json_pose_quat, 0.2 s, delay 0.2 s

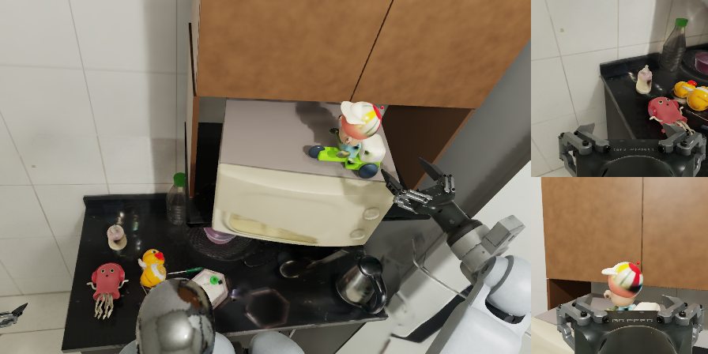R 236 -451 909, 95 32 0, 32 -95 0, 102. L 298 462 260, 76 -32 -57, -38 -93 3, 102. Camera -241 2 1425, 63 -23 -74, -15 -97 17
{"right": {"position": [0.236, -0.451, 0.909], "rotation": [0.114, -0.697, -0.113, -0.699], "gripper": 0.102}, "left": {"position": [0.298, 0.462, 0.260], "rotation": [0.101, 0.870, -0.164, 0.454], "gripper": 0.102}}

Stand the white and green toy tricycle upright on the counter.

{"right": {"position": [0.267, -0.441, 0.905], "rotation": [0.115, -0.695, -0.114, -0.700]}}
